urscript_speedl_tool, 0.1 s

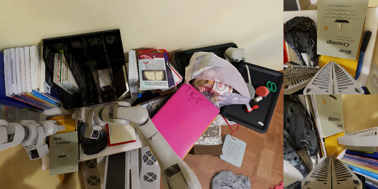R -315 800 127, -77 64 6, -63 -77 5, 0. L -353 782 72, 11 98 17, -96 15 -23, 0. Camera 832, 3 95 30, 100 -3 0

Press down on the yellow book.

speedl(in_tool([0.000, 0.000, 0.000, 0.00, 0.00, 0.00]), a=5) # right
rq_move(255) # right
speedl(in_tool([-0.001, 0.000, 0.009, 0.00, 0.00, 0.00]), a=5) # left
rq_move(255) # left
